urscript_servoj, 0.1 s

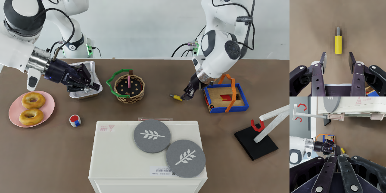R joints 21 1 -20 -115 63 109 -27, 568 -180 278, 6 85 -52, 8 -53 -85, 0. L joints -55 -1 30 -138 -28 134 115, 423 187 46, -14 -31 -94, -90 43 0, 46. Camera 1059 -40 887, -59 4 -80, 2 100 3
servoj([0.3665, 0.0121, -0.3407, -2.0119, 1.1021, 1.9085, -0.4767]) # right
rq_move(255) # right
servoj([-0.9603, -0.0173, 0.5271, -2.4157, -0.4949, 2.3433, 2.0067]) # left
rq_move(121) # left

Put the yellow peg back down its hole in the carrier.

servoj([-0.9623, -0.0146, 0.5272, -2.4189, -0.4953, 2.3472, 2.0065]) # left
rq_move(123) # left
